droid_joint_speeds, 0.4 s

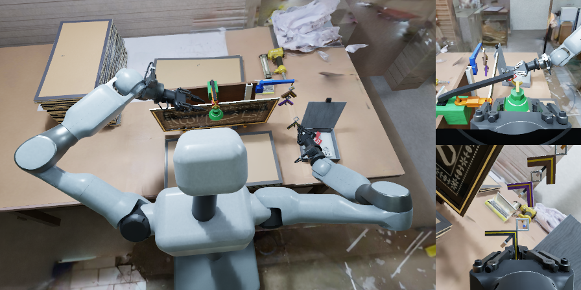R joints -28 -23 -50 116 46 20 22, 461 -499 130, 95 5 -32, 25 -73 63, 9. L joints 102 45 -86 -99 -96 20 51, 422 -22 414, 0 -87 -50, -100 0 0, 41. Camera -193 -37 1215, 47 -3 -88, -9 -100 -1

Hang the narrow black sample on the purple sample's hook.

[0.02, 0.23, -0.12, -0.08, -0.31, 0.14, 0.45, 1.00, -0.01, -0.02, 0.00, 0.02, 0.01, 0.01, 0.04, 0.54]
